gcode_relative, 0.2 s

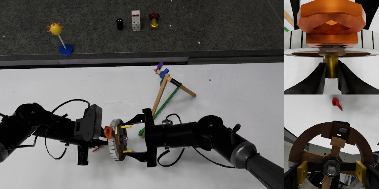R 246 11 164, 10 86 -50, -96 -4 -26, 74. L 248 69 155, -1 -71 -70, -100 2 -1, 16. Camera 91 -23 710, 48 -2 -88, -5 -100 0

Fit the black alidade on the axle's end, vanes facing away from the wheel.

T1 G91 G1 X0.7 Y1.6 Z-0.9 A-0.1 B-0.2 C-0.1 S32.7
T2 G91 G1 X0.3 Y0.1 Z0.1 A0.0 B0.0 C0.0 S0.0
